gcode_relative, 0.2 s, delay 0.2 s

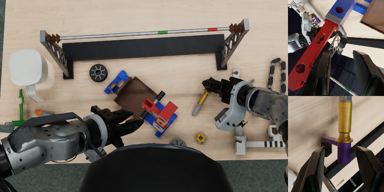R 285 -145 40, 38 51 -77, 13 79 60, 38. L 186 42 158, 33 -68 -66, 53 71 -47, 28. Camera 109 20 821, 18 0 -98, 2 -100 0

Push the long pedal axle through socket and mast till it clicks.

T1 G91 G1 X0.4 Y0.7 Z0.8 A0.2 B-0.2 C0.1 S0.0
T2 G91 G1 X0.0 Y0.0 Z0.0 A0.0 B0.0 C0.0 S29.3
